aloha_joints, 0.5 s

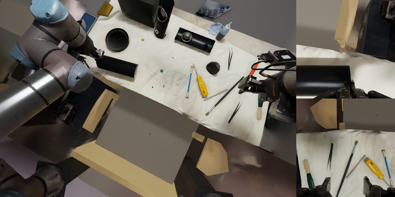R joints 73 -89 108 -108 -90 1, 494 -400 495, 0 0 -100, 31 95 0, 64. L joints 63 -64 95 -120 -90 -17, 612 219 372, -1 0 -100, 17 99 0, 4. Camera 380 -100 1000, 11 9 -99, 13 -99 -7
[1.096, -1.121, 1.656, -2.094, -1.574, -0.295, 0.05, 1.267, -1.558, 1.877, -1.881, -1.569, 0.019, 0.73]

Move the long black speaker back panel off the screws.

[1.252, -1.066, 1.621, -2.113, -1.571, -0.138, 0.00, 1.267, -1.558, 1.877, -1.881, -1.569, 0.019, 0.73]
